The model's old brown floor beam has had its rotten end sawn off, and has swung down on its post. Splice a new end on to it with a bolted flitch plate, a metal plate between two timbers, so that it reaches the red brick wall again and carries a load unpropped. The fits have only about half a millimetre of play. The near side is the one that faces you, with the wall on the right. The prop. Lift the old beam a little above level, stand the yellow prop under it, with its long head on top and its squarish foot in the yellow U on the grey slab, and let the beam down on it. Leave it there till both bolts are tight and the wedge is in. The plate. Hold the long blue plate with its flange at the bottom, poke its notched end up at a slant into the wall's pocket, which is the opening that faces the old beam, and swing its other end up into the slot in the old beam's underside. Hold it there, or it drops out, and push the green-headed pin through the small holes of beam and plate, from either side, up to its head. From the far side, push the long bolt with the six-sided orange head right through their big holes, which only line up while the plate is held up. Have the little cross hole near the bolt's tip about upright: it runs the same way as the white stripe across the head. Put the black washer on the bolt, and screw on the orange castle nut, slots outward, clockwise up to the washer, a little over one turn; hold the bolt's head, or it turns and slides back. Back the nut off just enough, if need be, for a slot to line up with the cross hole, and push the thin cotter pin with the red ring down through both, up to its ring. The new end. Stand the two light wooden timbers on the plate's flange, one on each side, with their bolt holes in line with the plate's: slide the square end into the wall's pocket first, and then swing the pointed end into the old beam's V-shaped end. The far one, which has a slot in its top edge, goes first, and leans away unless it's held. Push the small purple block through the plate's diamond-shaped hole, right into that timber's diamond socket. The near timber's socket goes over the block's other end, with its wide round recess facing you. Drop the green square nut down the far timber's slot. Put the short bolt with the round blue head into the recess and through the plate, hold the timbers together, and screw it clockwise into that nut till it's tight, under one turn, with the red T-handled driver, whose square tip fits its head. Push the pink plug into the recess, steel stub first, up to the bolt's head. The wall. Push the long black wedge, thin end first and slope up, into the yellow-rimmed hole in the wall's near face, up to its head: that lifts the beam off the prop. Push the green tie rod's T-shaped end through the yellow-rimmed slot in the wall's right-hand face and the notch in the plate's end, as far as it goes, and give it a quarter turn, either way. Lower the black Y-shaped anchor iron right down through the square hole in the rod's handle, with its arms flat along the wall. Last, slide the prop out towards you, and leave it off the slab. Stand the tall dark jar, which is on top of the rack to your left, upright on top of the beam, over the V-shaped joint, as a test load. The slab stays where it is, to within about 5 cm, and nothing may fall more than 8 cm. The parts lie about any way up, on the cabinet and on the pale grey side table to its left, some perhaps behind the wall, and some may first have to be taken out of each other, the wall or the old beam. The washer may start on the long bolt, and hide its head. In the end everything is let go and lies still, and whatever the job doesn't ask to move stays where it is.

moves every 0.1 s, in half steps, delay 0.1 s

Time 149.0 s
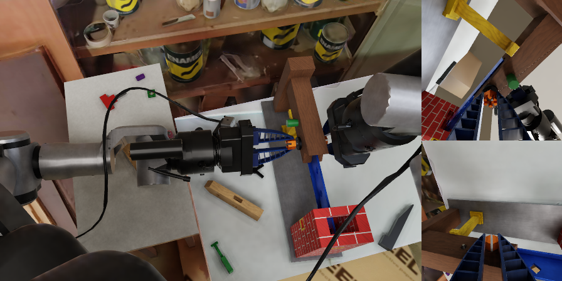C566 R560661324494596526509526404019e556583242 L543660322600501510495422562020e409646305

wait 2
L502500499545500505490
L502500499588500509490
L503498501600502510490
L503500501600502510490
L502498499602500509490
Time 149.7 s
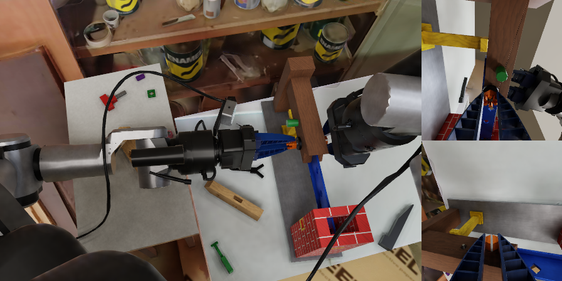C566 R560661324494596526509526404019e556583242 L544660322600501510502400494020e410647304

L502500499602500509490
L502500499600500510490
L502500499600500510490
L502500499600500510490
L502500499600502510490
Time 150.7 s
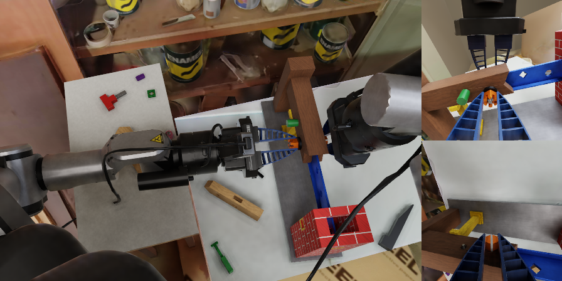C566 R560661324494596526509526404019e556583242 L545659322599501510509543410020e411650299

L500500500600502510490
L503500501602500509490e513522461
L503502501599500508490e516528450
L501500502599500508490
L501500502599500508490
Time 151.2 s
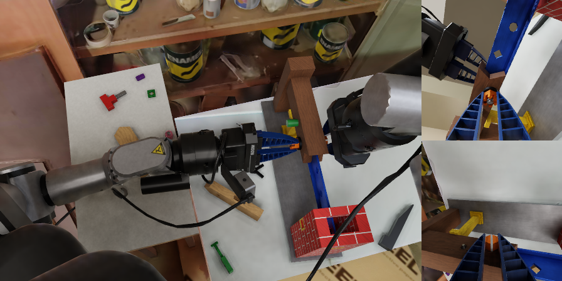C566 R560661324494596526509526404019e556583242 L545659322600501510500599486020e414654291

L501500502572500508490
L498500501546500505490
L500500500544500504490
L501500502542500505490
L500500500524500504490
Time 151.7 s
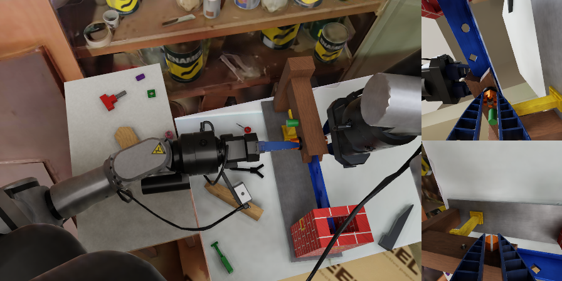C566 R560661324494596526509526404019e556583242 L545659322600501510495592539020e416657286

hold
hold
hold
hold
L500500500502500499514
L500500500500500500512
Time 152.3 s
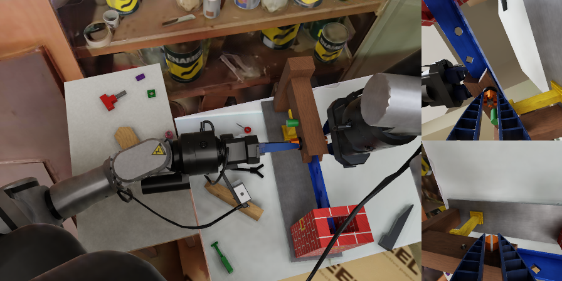C566 R560661324494596526509526404019e556583242 L545659322600501510495590542021e416657286

L501500502497500499509
hold
hold
hold
L499498503461500496500
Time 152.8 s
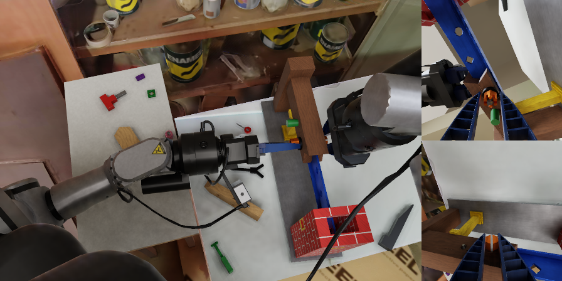C566 R560661324494596526509526404019e556583242 L545659322600501510495591541030e416657286

L498498501421500493500
L500498500414498492500
L501500497413498490500
L501500497412500491500
L500502500412500491500
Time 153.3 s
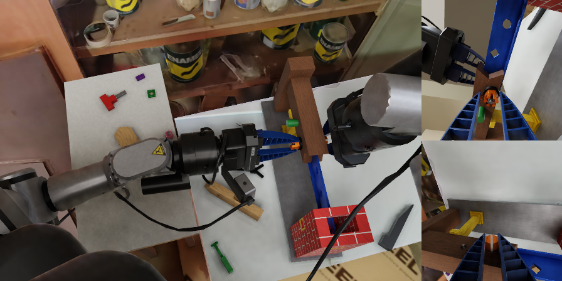C566 R560661324494596526509526404019e556583242 L545659322599501510503592460030e414654291

L500500500414500492500
L501502497410500492500
L502500499412500493500
L501500497412500493500
L500498500412498491500
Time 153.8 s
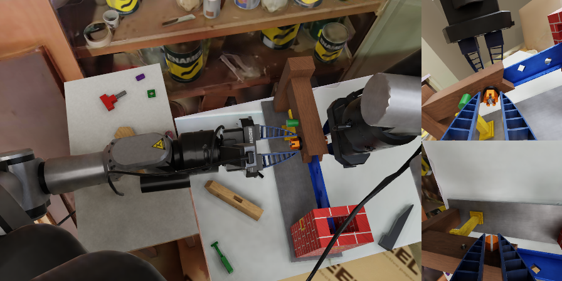C566 R560661324494596526509526404019e556583242 L545659323599501510509529405030e412650299

L499500498412498491500
L499500498451500494500
L500500500491500500500
L501500502500500500470
L500500500500500500470
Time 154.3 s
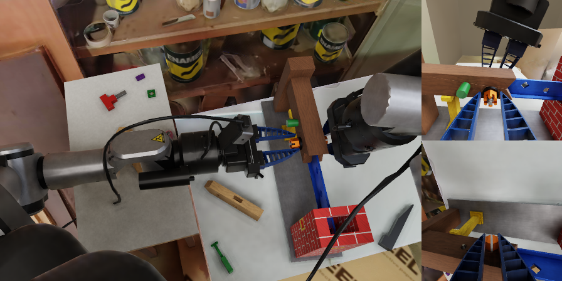C566 R560661324494596526509526404019e556583242 L545659322599501510510491401020e411649301

L500500500500500500481
L500500500500500500481
L500500500500500500481
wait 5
L500500500503500501490
L500500500523500502490
L500500500542500505490
L500500500545500505490
L500500500545500505490
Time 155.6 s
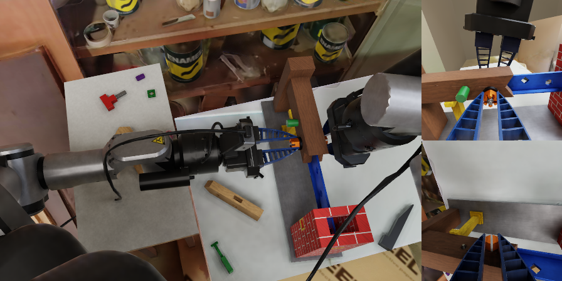C566 R560661324494596526509526404019e556583242 L545659322599501510510516402020e411649300

L500500500546500503490
L500500500500500500490
L500500500500500500490
L500500500516500501490
L500500500506500499490
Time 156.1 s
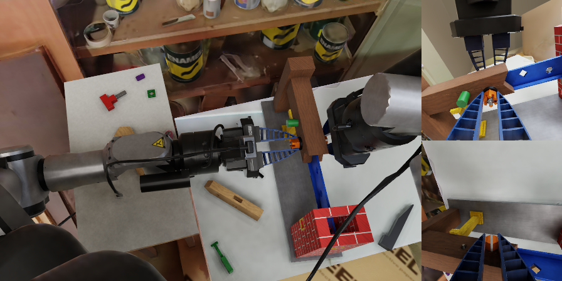C566 R560661324494596526509526404019e556583242 L545659322599501510509533406021e411650300

hold
hold
hold
hold
L500500500478500499490
L500500500454500497490
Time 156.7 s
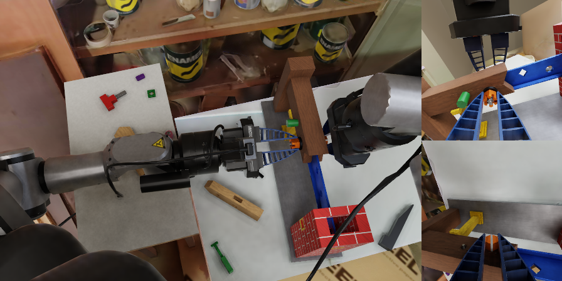C566 R560661324494596526509526404019e556583242 L545659322599501510510526404020e412650299

L500500500449500495490
L500500500448498493490
L500500500448498493490
L500500500447500496490
L500500500471500498490
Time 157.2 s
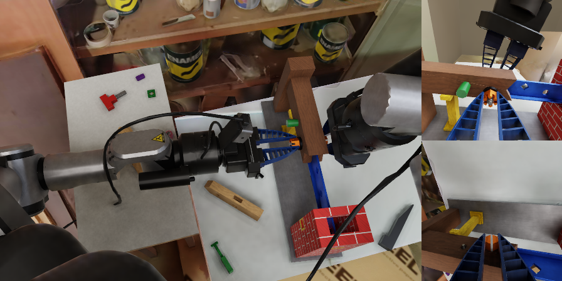C566 R560661324494596526509526404019e556583242 L545660322599501510510477403020e411649301

hold
hold
hold
L500500500500500500514
L500500500500500500511
L500500500500500500508
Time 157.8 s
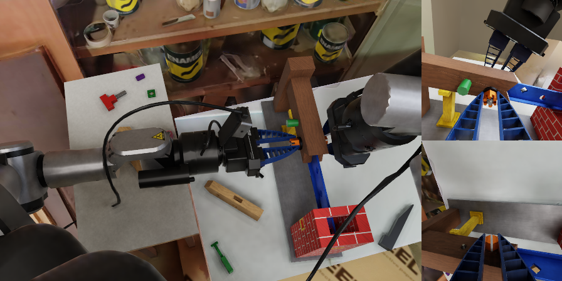C566 R560661324494596526509526404019e556583242 L545659322599501510510475404029e410648301

hold
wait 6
L473500499
L447500496
L439526525483492510500
L441546552465486519500
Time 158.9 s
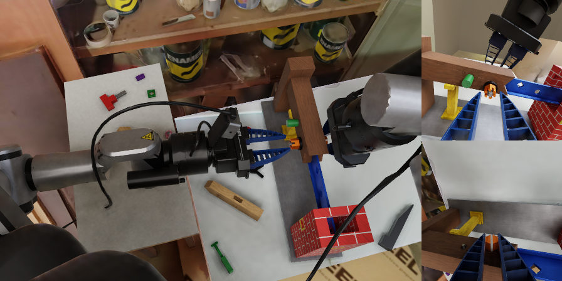C566 R560661324494596526509526404019e556583242 L537661324599504512513469406030e405645302

L445554566458482524500
L450556568456480528500
L463548562456480528500
L473540555456478529500
L487528539458474529500
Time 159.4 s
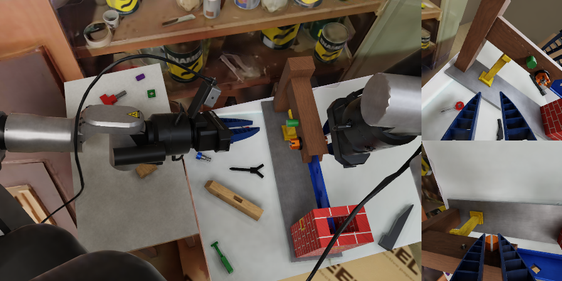C566 R560661324494596526509526404019e556583242 L525675341590536523541439432030e401628317

L500518529460472528500
L509510515461470525500
L511502515465466525500
L512498506465464523500
L512496501465462523500
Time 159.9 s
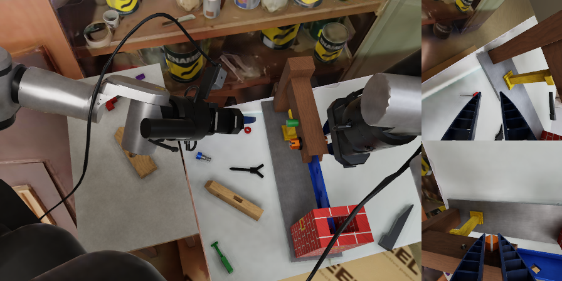C566 R560661324494596526509526404019e556583242 L525680346569566530573436475030e414616330

L509496500466462523500
L508494503468460522500
L506494504468458522500
L507492501468458522500
L505494502468456522500
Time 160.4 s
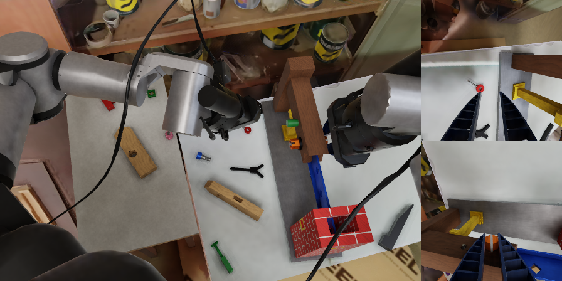C566 R560661324494596526509526404019e556583242 L524681345539588526586455524030e432614332

L505494502468456522500
L503494501471456523500
L504494503473454522500
L504494500473452522500
L504496498474452524500
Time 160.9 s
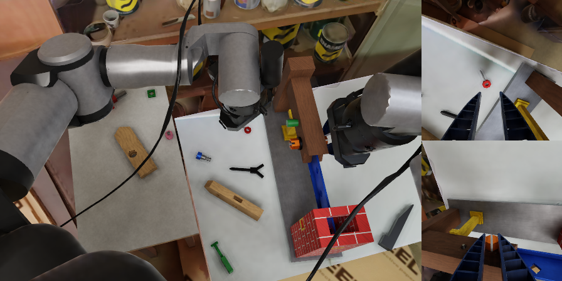C566 R560661324494596526509526404019e556583242 L524681345511599510572485568030e451613330

L504496498481462520500
L504494500485468516500
L503496501492482506500
L504496500
hold
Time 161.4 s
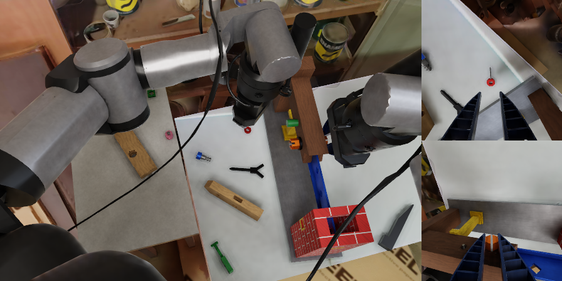C566 R560661324494596526509526404019e556583242 L524680345499600500556501583030e464610325

hold
hold
L500524500
L499548498
L496550497
L497540499
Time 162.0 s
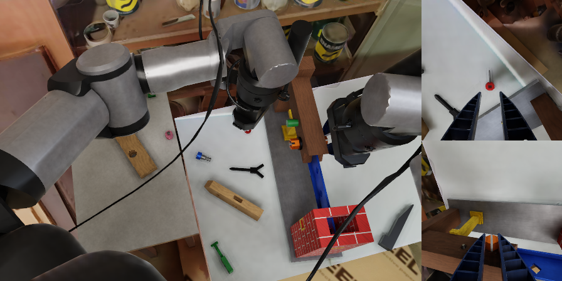C566 R560661324494596526509526404019e556583242 L524687345499600500556501583030e464613324

L498530501
L497526499
L497514499
L497504499
L498500501501500502470
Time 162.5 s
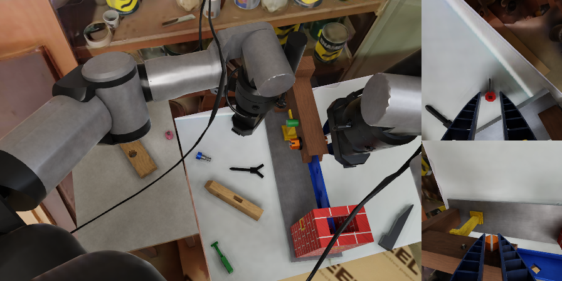C566 R560661324494596526509526404019e556583242 L524691344499600499556501583030e465615323

L498500501501500502470
L500500500500500500484
L500500500500500500485
L500500500500500500485
L500500500500500500485
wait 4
L500474500
L500448500
L513416490492500479490
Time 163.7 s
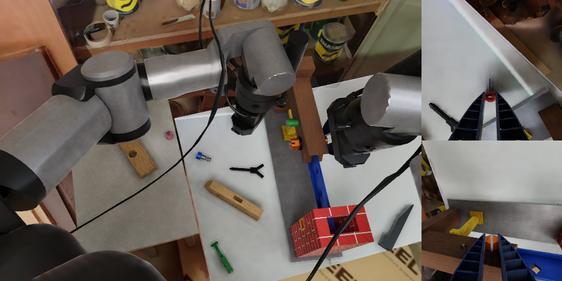C566 R560661324494596526509526404019e556583242 L524687344498600499556502583016e461615325

L522400476485500463490
L520400473480500454490
L524402467479502446490
L523416465477500442490e404518517
L523430465475500443490e411528504
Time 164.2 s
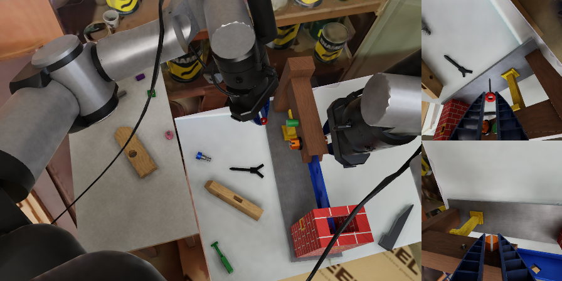C566 R560661324494596526509526404019e556583242 L532661335542589481555491583016e444616330

L520444466477500447490
L523450465476500445490
L522460463476500445490
L521466461474500446490
L521484461474500446490
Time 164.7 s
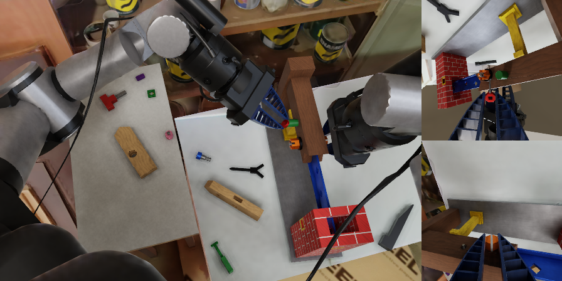C566 R560661324494596526509526404019e556583242 L539647325579550465550482585016e428630324

L522498463474498446490
L517512470477498456490
L514514478481500465490
L508508489490500483490
L503506496
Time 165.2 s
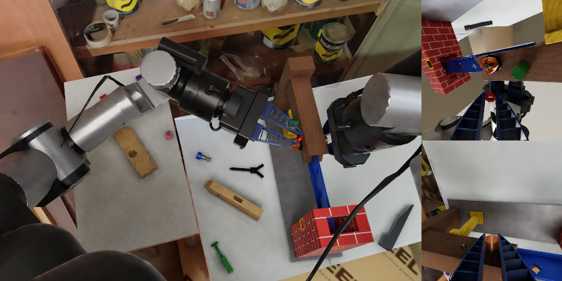C566 R560661324494596526509526404019e556583242 L544648318590513459543479588016e427646310

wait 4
L500502500
L498506501
L498506501
hold
L500504500
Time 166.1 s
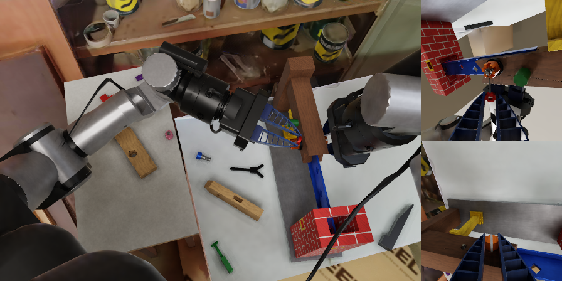C566 R560661324494596526509526404019e556583242 L544648319590513459542479588016e428647309

L500504500
L500504500
L500504500
hold
L500502500
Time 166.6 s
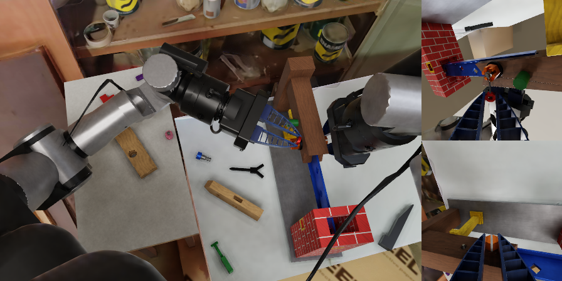C566 R560661324494596526509526404019e556583242 L544650319591513460542479588016e428647309

L498502501
L498504501
hold
L500504500
hold
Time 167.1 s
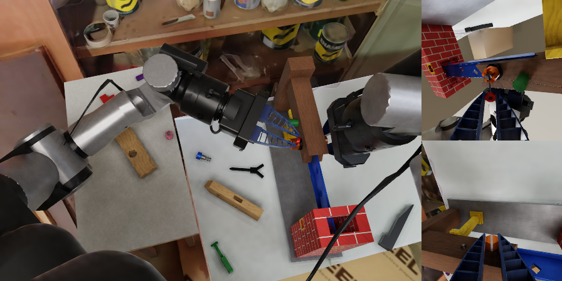C566 R560661324494596526509526404019e556583242 L544651319590513459542479588016e428647309

L500504500
L500506500
L499508503
L500500500
hold
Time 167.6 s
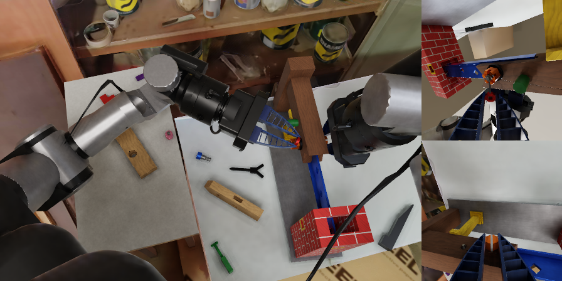C566 R560661324494596526509526404019e556583242 L544651319590512459543479588016e429647309

hold
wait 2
L498500501
L499496498
hold
hold
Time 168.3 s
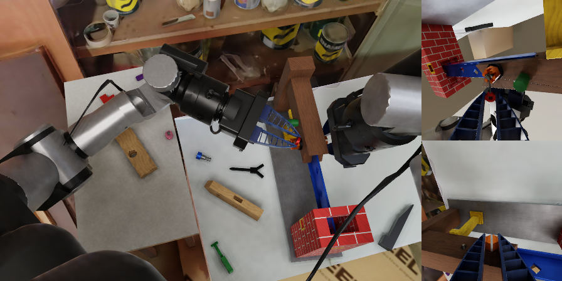C566 R560661324494596526509526404019e556583242 L544650319590513459542479588016e428647309

hold
hold
L498502501502498499490
L498504501
L500506500
L501504502
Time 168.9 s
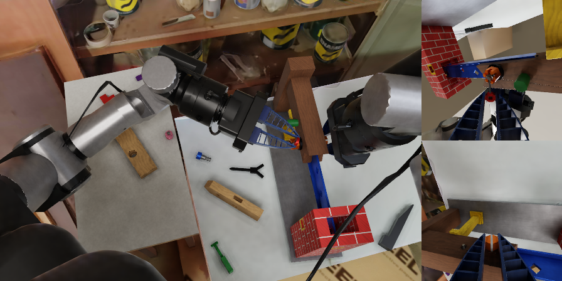C566 R560661324494596526509526404019e556583242 L543651319591513460542478588016e428647308

L501506502
L501508502
L500506500
L500504500
L500506500
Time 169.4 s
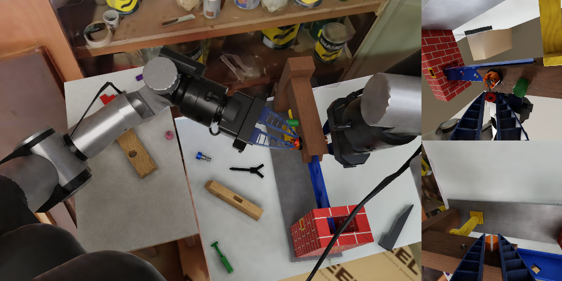C566 R560661324494596526509526404019e556583242 L543653320591513461541478588016e428648308

L500506500
L500504500
L500504500
L500504500
L500506500
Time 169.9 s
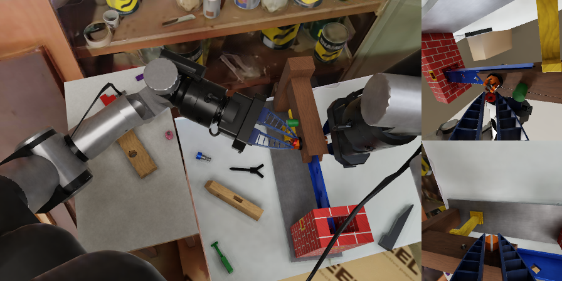C566 R560661324494596526509526404019e556583242 L543655320591513461541478588016e428648308

L500506500
L500504500
hold
L500500500
hold
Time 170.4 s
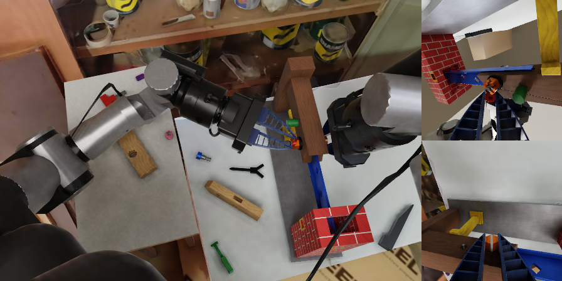C566 R560661324494596526509526404019e556583242 L543655320591513460541478588016e429648308

hold
hold
R498500501501498502514 L500500500500500500514
R500500500501498502513 L500500500500500500512
R503500501500500500510 L500500500500500500509
R504502498
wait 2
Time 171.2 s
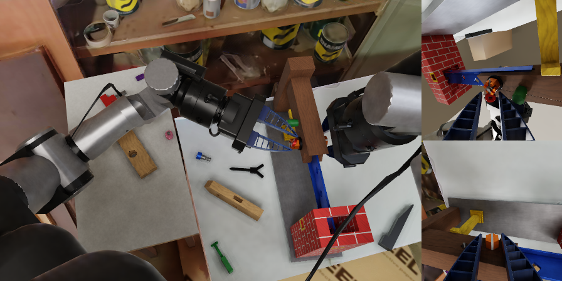C566 R559661324493596526510526404030e556583242 L543655321591513460541478588027e426648308

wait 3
L477496508
L454494520
L439504535518488509500
L437514539535480519500
R508476494 L434520538544476523500
R515450489 L435522540548474526500
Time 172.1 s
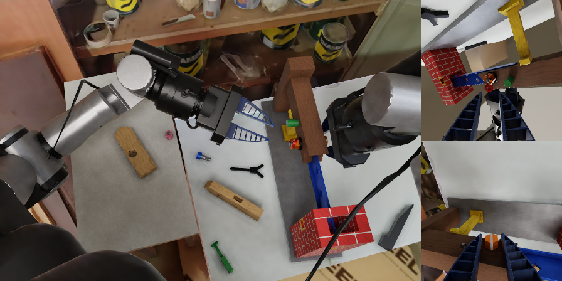C566 R559661323493597525510525404030e557582241 L529657329592530476534465587027e413644307

R515428489501496497500 L434522538550478525500
R507426488501488497500 L433522536550482525500
R489430490503466492500 L433522536550486527500
R473436490504448489500 L436518537553490528500
R463446491504442489500e502488495 L437518536553494528500
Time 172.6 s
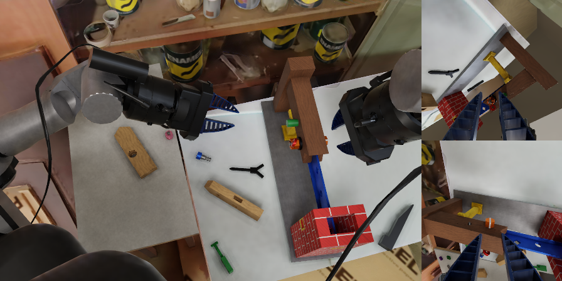C566 R558644319492597523535525409030e558575239 L512663340583555512533435569027e395637305

R464454490504442489500e502494495 L437520534551496529500
R459472488505442491500 L435520535550500527500
R465484486504442489500 L437520534550504527500
R464494484504442489500 L436522537549506530500
R464500484505444491500 L437522534549510530500
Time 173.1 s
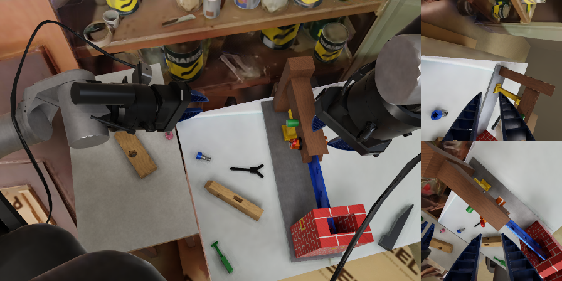C566 R549638315490597521579521443030e559574237 L495668351568561541552421532027e386631301

R463508482505442491500e514520491 L438522532548514531500
R465512481506442493500e514526493 L438522532546516531500
R457516478505442496500 L438522534547520529500
R461520479506442493500 L437524534545524530500
R461524479506442493500 L432526534541526531500
